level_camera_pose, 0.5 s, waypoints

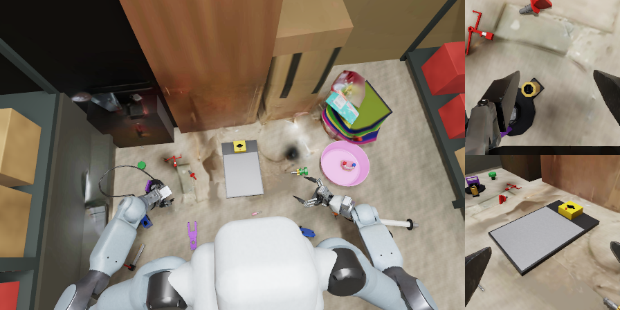R 282 1260 297, -79 36 50, 53 -1 85, 101. L -322 1327 283, 25 88 40, 56 21 -80, 66. Camera 1493, -1 94 34, 100 1 0
R570815324421536550553499585101 L419832321525588540556521420066

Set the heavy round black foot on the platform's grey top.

R570815324421535550553499585101 L400841331513598513509512401066
